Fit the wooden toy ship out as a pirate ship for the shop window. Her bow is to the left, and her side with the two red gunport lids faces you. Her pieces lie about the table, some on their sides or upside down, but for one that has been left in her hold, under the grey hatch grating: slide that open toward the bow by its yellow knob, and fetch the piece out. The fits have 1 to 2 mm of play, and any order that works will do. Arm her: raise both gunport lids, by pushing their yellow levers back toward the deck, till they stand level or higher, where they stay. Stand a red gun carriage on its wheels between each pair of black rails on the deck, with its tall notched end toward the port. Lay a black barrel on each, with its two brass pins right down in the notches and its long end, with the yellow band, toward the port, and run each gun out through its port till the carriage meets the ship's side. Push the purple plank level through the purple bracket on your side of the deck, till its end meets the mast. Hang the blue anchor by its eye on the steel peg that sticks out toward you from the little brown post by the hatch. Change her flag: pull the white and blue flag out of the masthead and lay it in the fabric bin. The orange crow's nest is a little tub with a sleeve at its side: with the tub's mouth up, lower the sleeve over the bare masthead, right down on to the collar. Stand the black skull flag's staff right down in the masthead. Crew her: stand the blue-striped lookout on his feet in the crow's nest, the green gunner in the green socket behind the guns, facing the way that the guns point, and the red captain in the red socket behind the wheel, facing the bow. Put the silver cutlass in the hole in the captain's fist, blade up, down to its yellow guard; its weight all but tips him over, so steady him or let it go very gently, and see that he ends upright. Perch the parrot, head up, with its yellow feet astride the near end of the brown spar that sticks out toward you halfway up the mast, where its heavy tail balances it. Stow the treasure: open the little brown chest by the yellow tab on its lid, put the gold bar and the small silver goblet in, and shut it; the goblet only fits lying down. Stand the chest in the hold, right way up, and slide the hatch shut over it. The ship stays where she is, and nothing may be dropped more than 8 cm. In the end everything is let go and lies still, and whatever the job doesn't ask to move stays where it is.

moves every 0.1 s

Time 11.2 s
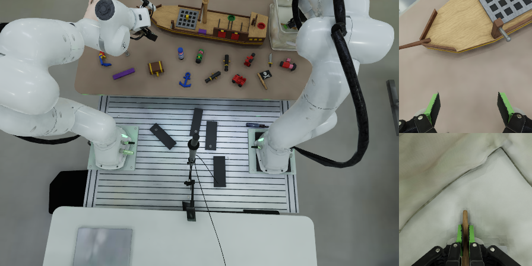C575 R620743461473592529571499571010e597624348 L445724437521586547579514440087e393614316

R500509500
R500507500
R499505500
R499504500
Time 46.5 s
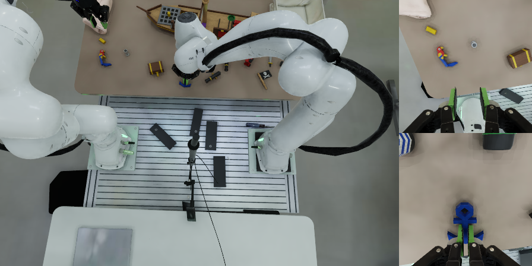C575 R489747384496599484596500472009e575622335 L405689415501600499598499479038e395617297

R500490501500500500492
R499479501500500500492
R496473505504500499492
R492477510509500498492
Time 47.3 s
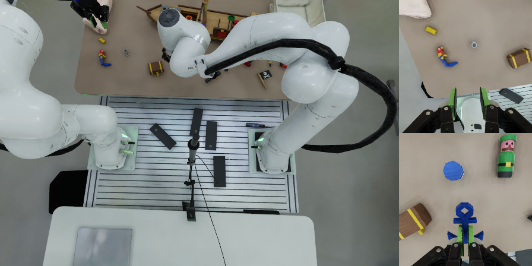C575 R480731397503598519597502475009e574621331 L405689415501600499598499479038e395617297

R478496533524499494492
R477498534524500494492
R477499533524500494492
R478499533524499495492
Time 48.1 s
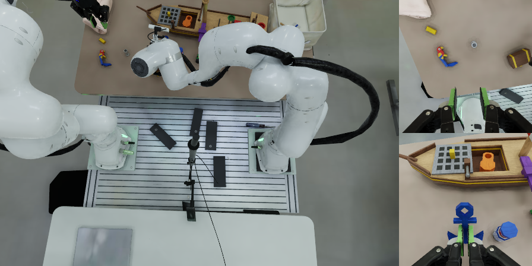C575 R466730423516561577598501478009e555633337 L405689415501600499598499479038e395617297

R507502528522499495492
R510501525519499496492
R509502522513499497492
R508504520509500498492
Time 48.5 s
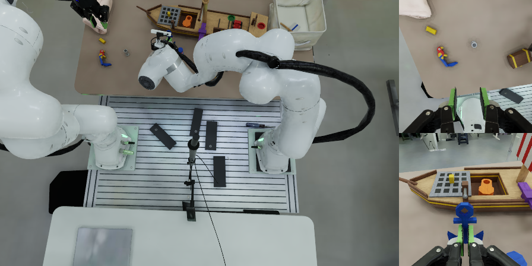C575 R470731432519540590598500480009e550637337 L405689415501600499598499479038e395617297

R505505518504500499492
R503505516
R500504509
R499501504
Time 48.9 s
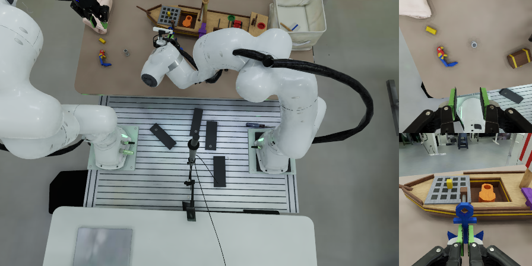C575 R471733438519538591598500480009e549638339 L405689415501600499598499479038e395617297

hold
hold
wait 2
R501500503501500500492
R501499505502500500492
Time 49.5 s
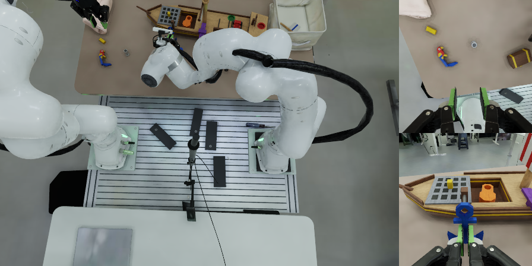C575 R471733438519537591598500480009e548639339 L405689415501600499598499479038e395617297

R501500507
R500501507
R500502507
R500502507
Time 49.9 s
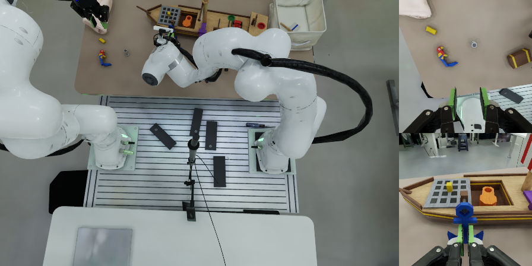C575 R471733441519536591598500480009e548639340 L405689415501600499598499479038e395617297

R501502507
R500502508
R500502507
R500502507
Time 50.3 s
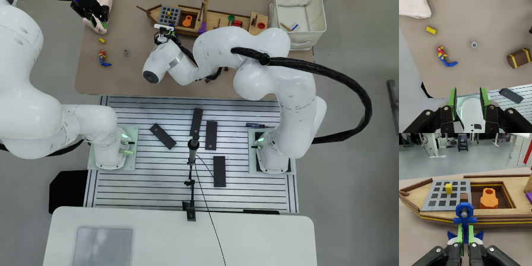C575 R472734443519536591598500480009e548640341 L405689415501600499598499479038e395617297

R500503506
R500503505
R500502503
hold
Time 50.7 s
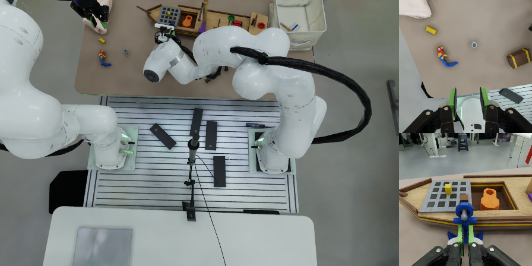C575 R472735445519536591598500480009e548641342 L405689415501600499598499479038e395617297

hold
hold
R499499500500500500540
R500499500500500500540
R500500500500500500540
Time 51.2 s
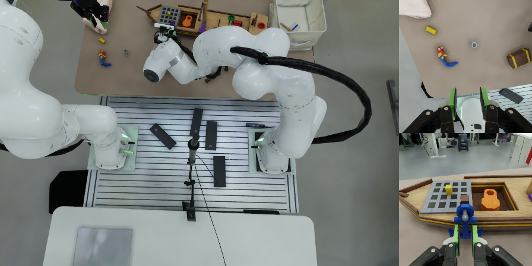C575 R472735445519536591598500480024e548641342 L405689415501600499598499479038e395617297

R500501500500500500540
R498493491500500500540
R497485482500500500537
R498480476500500501529
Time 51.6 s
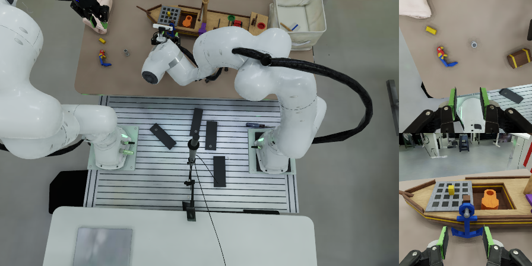C575 R471731440518536592598501480060e549639340 L405689415501600499598499479038e395617297

R501483478499501501520
R508491482497502504510
R514494483496504506500
R529494471492508513500
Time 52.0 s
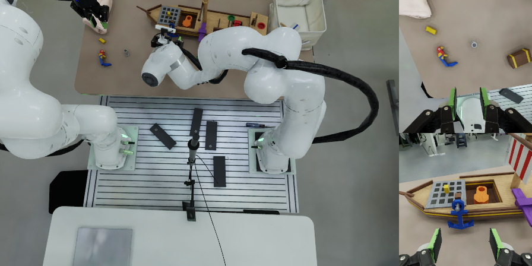C575 R474726432519542589597508475075e555632335 L405689415501600499598499479038e395617297

R540492461489511519500
R548490457488513521500
R550492461488514521500
R549498471487516520500
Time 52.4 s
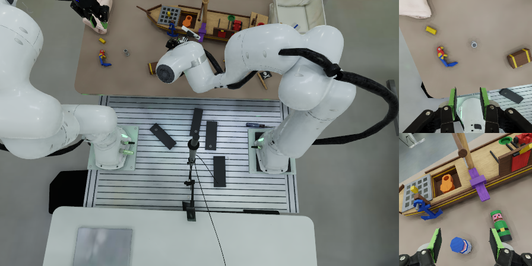C575 R493723416520561576583530454075e574620325 L405689415501600499598499479038e395617297

R548498478487517519500
R549499487487518518500
R549501492487519518500
R552502495486522517500
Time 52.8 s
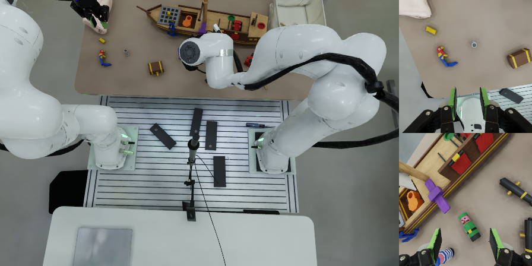C575 R511722412520577560560539430075e588615317 L405689415501600499598499479038e395617297

R552502495486523516500
R551501494486524513500
R551501495486524512500
R551502496486525510500
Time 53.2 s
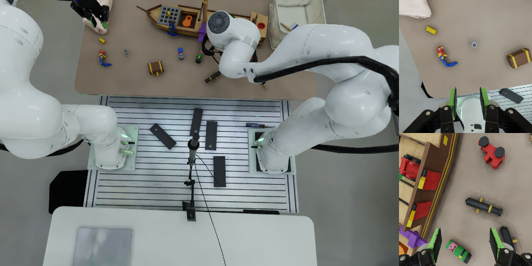C575 R536723410520592533516530406075e601614311 L405689415501600499598499479038e395617297

R551502498486526510500
R550504499486526507500
R550505501486526506500
R543504502487523503500
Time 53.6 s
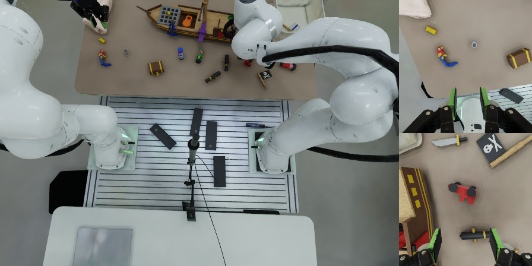C575 R558725410518598507476511404075e605615310 L405689415501600499598499479038e395617297

R536504503489520502500
R523504502492514500500
R516505502495509500500
R509510500497505500500
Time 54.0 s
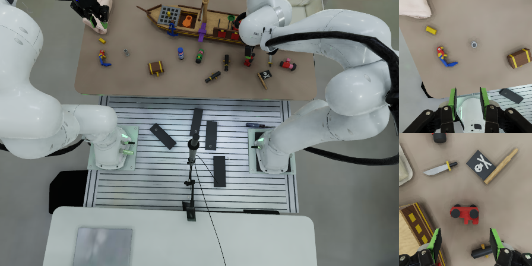C575 R567727410517598494458501409075e603615313 L405689415501600499598499479038e395617297

R507516500498503500500
R503520500
R501520499
R500511499
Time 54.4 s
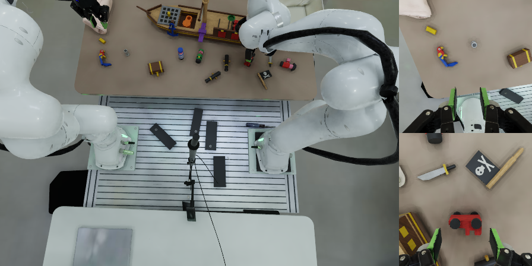C575 R569734410517598492456500410075e602615316 L405689415501600499598499479038e395617297

R500503500
hold
hold
hold
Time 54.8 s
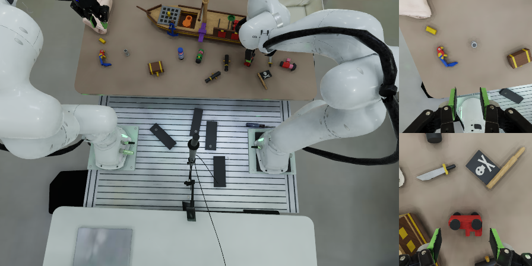C575 R569734410517598492456500410075e601615316 L405689415501600499598499479038e395617297

hold
R501508499500501499500
R502516499501502499500
R503523500
R503522501
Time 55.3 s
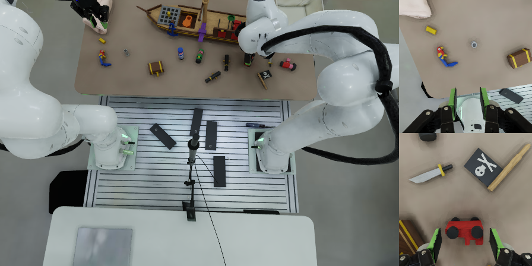C575 R570740410517598492455501411075e600615318 L405689415501600499598499479038e395617297

R503517500
R502515500
R502511500
R502508501
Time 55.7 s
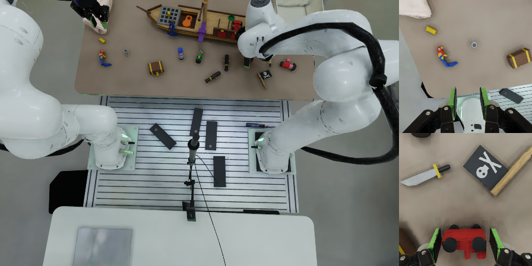C575 R570746409517598492455501411075e598615321 L405689415501600499598499479038e395617297

R501503501
R501502501
hold
hold
R501501501500500499460
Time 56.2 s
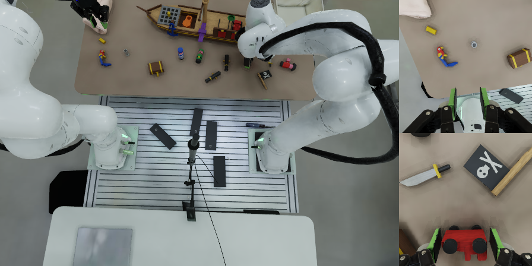C575 R570746409517598492455501411074e598615321 L405689415501600499598499479038e395617297

R500501501500500499460
R500501501500500500460
R500500500500500500460
R500500500500500500460
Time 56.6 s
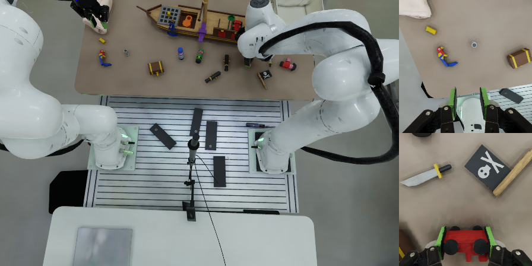C575 R571746410518598492455501411060e598615321 L405689415501600499598499479038e395617297

R500500500500500500460
R500489499500499500460
R499478499
R497477492500493500490
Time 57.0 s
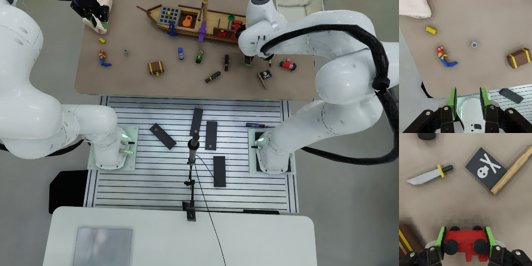C575 R570741409518598493457501410060e600615318 L405689415501600499598499479038e395617297

R495486486500488501490
R490497473500476502490
R486497465500466502490
R484496458500463501490
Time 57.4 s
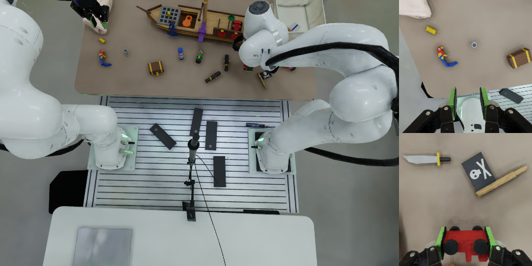C575 R565738398517598500496500400060e607615308 L405689415501600499598499479038e395617297

R484496458500463501490
R487498465500468500490
R489498471500473500490
R493504482500482499490
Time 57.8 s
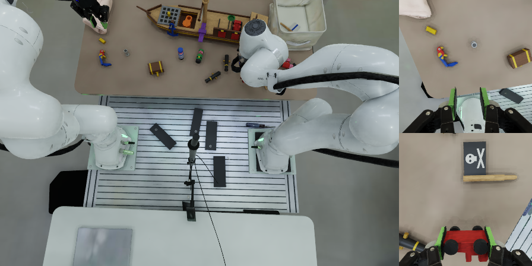C575 R560738385516598507539500408060e615617298 L405689415501600499598499479038e395617297

R495509488500489500490
R499516495500495500490
R500518499
R501511502
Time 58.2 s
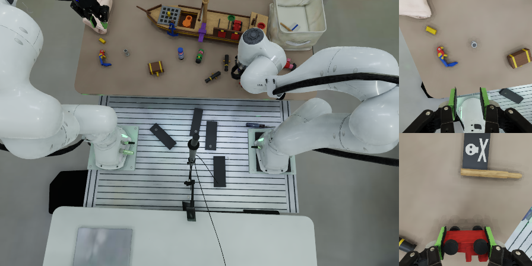C575 R559744382515599507546500411060e615617298 L405689415501600499598499479038e395617297

R500503502
hold
hold
hold
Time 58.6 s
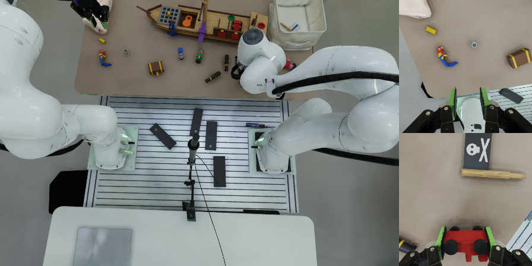C575 R559744382515599508546500411060e614617299 L405689415501600499598499479038e395617297

hold
R500503500501500499490
R500505500
R499506500
R500505501
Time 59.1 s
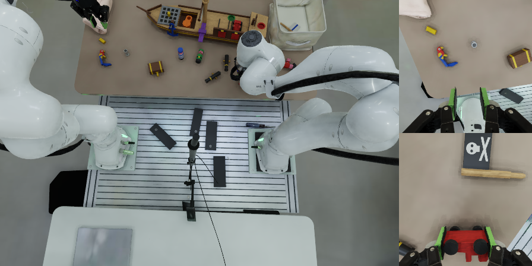C575 R559745382516598508546500411060e613616300 L405689415501600499598499479038e395617297

R500505501
R500506500
R500504500
hold
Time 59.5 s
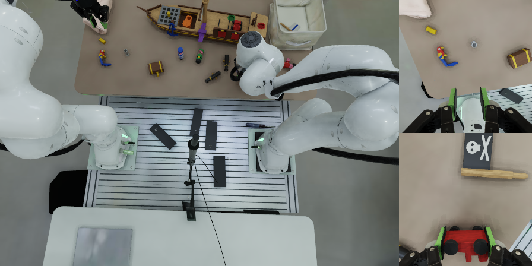C575 R559746382516598508546500411060e612616301 L405689415501600499598499479038e395617297

hold
hold
R500501500501500500525
R500501500501500500525
R500501500500500500525
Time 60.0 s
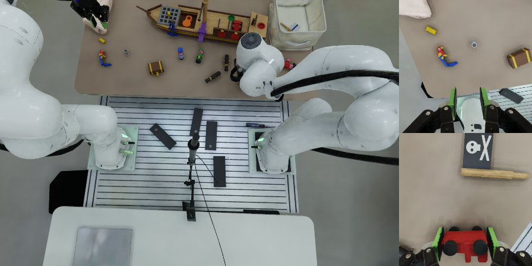C575 R559747382516598509546501411067e612616300 L405689415501600499598499479038e395617297

R500499501500500500518
R498487500500500500508
R497477498
R496470496500500498500
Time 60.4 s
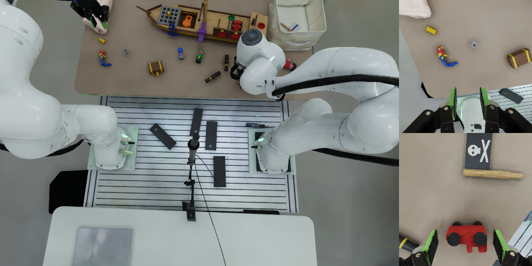C575 R559741383517598510546501411084e614617298 L405689415501600499598499479038e395617297

R496473496500500497500
R493485496504500492500
R492493496507500487500
R491498494510500481500
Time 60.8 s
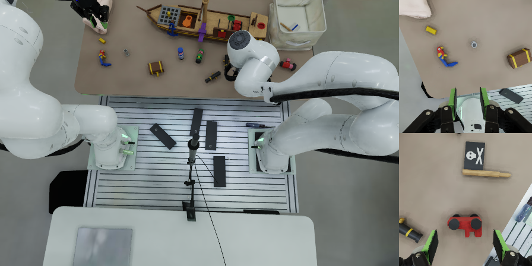C575 R556735381531594516546500411084e612617296 L405689415501600499598499479038e395617297

R490497496511501478500
R489495496512501477500
R489496496512500478500
R489495496512500479500
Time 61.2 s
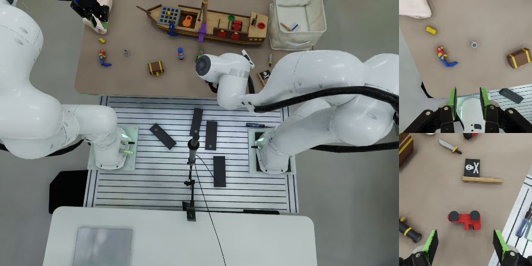C575 R553734378558575530546500411084e597615304 L405689415501600499598499479038e395617297

R489495496512500478500
R488495495512500478500
R488496496512501479500
R490495497511501482500
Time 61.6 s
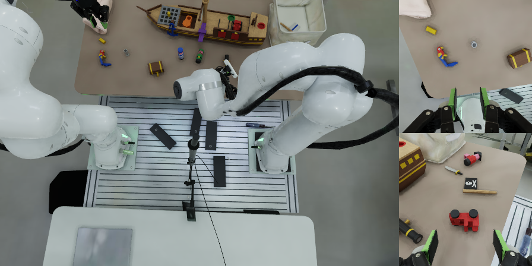C575 R549733376578548540546500411084e580617317 L405689415501600499598499479038e395617297

R490496497509500484500
R498502501506500490500
R503510503504500494500
R509513506
